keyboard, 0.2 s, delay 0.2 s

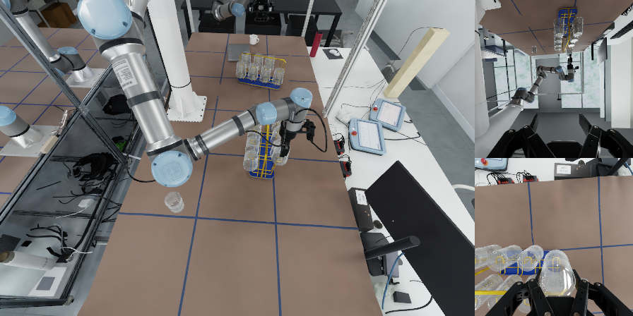R 223 757 575, 0 100 0, -15 0 -99, 71. L 127 438 1274, -16 -3 -99, 99 -6 -15, 88. Camera 1004, 1 82 57, 100 -1 0

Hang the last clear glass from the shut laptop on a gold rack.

R> f11 x31 L> d6 f3 s9 e1 l2 x1
